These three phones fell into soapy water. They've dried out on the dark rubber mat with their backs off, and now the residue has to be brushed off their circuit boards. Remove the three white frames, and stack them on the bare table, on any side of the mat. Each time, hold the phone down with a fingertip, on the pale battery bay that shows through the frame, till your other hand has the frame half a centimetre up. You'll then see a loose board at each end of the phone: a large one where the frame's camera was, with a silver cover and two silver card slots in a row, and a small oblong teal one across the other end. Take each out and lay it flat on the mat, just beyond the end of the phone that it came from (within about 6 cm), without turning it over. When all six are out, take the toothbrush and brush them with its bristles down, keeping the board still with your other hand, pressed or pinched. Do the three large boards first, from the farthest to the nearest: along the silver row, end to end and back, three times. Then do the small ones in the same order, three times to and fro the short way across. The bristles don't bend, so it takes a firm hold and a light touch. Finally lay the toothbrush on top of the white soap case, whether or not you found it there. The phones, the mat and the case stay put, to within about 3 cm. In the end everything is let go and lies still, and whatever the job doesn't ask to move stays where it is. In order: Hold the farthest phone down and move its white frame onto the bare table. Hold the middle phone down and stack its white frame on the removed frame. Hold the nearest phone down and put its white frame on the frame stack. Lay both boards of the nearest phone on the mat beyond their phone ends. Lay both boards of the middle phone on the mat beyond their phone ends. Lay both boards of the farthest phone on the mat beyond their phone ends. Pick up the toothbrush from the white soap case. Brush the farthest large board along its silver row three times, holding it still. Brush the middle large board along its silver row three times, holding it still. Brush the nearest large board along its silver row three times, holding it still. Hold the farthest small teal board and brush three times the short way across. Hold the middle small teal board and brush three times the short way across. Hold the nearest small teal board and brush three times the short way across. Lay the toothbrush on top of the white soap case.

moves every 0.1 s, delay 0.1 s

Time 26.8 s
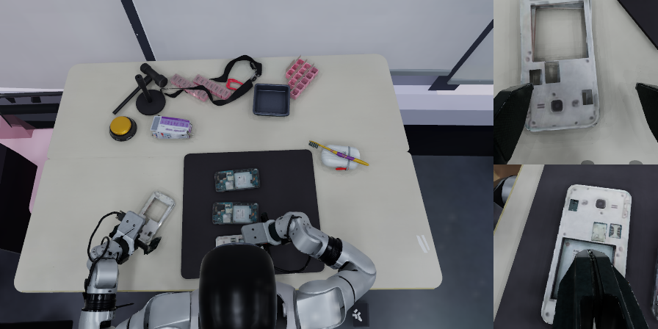C567 R488737287429567480471498596000e557712270 L428738301538575554583497445080e417702232

L574494479502536494500
L576496478502537494500
L576496478502537494500
L573498477502537494500
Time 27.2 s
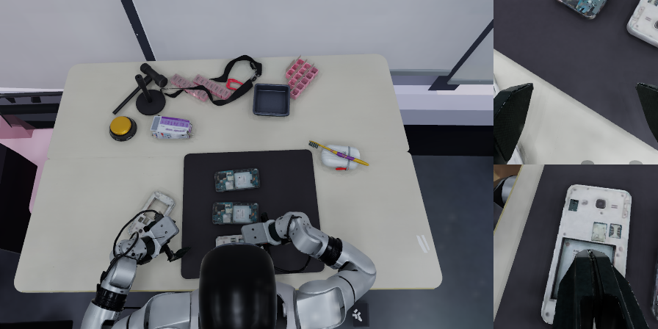C567 R488737287429567480471498596000e557712270 L454735297561570536553496416080e416702235

L571501474500536495500
L556506476499528496500
L542510478497521497500
L521512485497511499500
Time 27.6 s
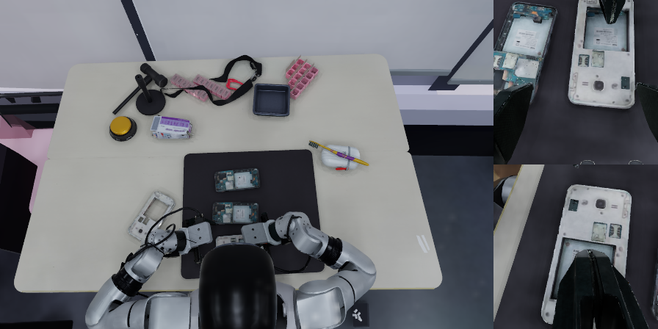C567 R488737287429567480471498596000e557712270 L476734292574566512518498402080e417706247

L510511492498506500500
L503507495
L503503497
L503500498
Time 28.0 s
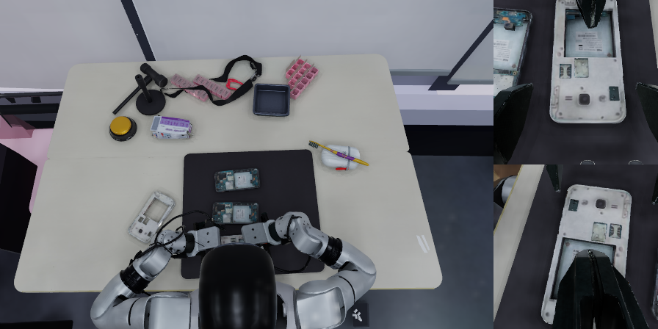C567 R488737287429567480471498596000e557712270 L480737289575566506511496401080e418708249

L502500498
L502500498
L503499498
L502500498
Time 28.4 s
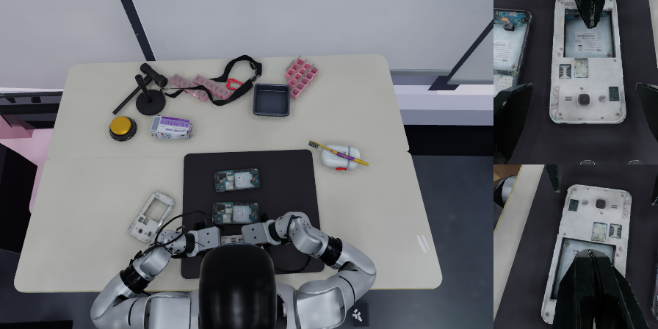C567 R488737287429567480471498596000e557712270 L480737289575566506511496401080e418708249

L502500498
L502500498
L502500498
L502500498
L502500498
L502500498
L502500498
L502500498
L502499498
L502499499
L502499499
L501500499
R500503500 L501503498
R500507500 L502507498
R500514501 L502513498
R501518501 L502518498
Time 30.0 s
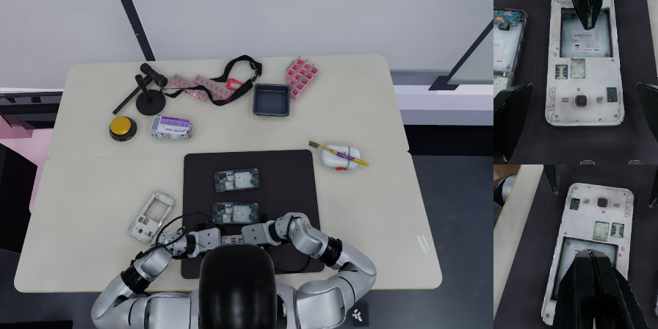C567 R488739286429567480471498596000e557712269 L480738289575566505510496401080e419708249

R500518501 L501517498
R500515500 L501514499
R499510501 L501509499
R499506500 L501506499
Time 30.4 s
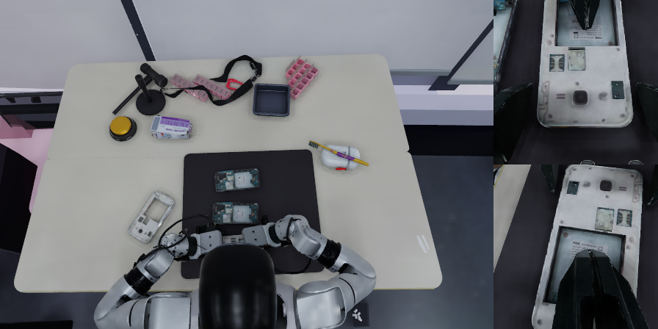C567 R488744287429567480471498596000e557713267 L481744288575566505510496401080e420710248

R500505500 L501503499500500499472
R501505500 L501502498499500499472
R502505500 L500502499499499500483
R502505500 L500502499499499500483
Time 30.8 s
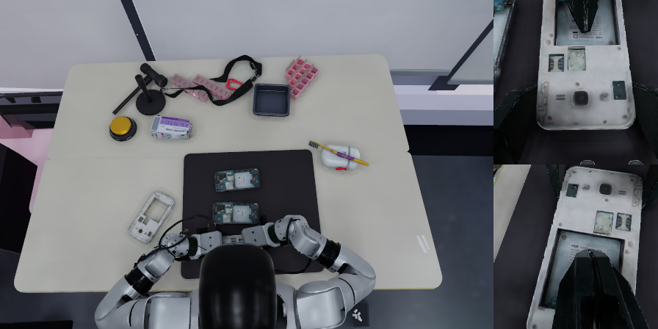C567 R487744287428566480470496595000e557714267 L481744288576565505509497400070e420710247

R502505500 L500502499499499500483
R502505500 L500502499
R502505500 L500502499
R502505500 L500502499
R502505500 L500501499
R502505500 L500497499
R502505500 L500493499
R502505500 L500489499
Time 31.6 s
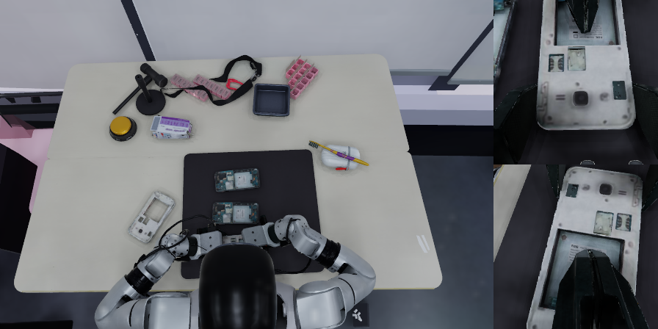C567 R487744287428566480470496595000e557714267 L481744288576565505510496401070e420710247

R502505500 L501486499
R502505500 L500490499
R502505500 L500493500
R502505500 L500496500
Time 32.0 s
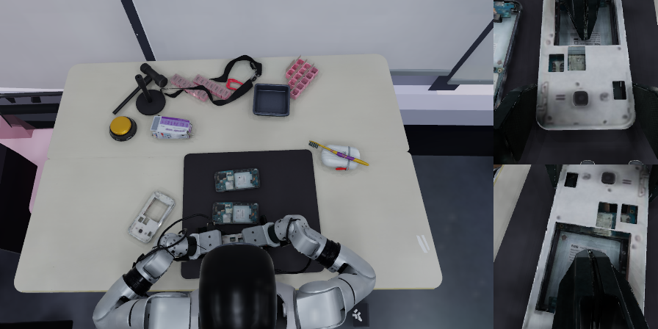C567 R487744287428566480470496595000e557714267 L481741288575565506511496401070e419709247

R502505500 L501497500
R502505500 L501497500
R502505500 L501497500
R502505500 L501497499
